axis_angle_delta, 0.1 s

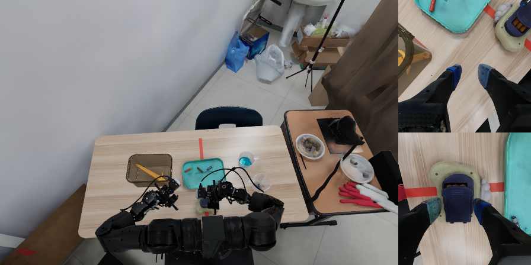R 207 -12 73, 1 37 -93, 100 -5 -1, 44. L 232 151 129, 34 -41 -85, -76 -65 0, 24. Camera -109 45 1244, 53 -2 -85, -4 -100 0

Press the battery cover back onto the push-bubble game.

right position: -0.3 0.2 -0.2; rotation: 0.10 0.43 0.90 0.5; gripper: 3.0
left position: 0.0 0.0 0.0; rotation: 0.48 0.85 0.21 0.1; gripper: 2.4
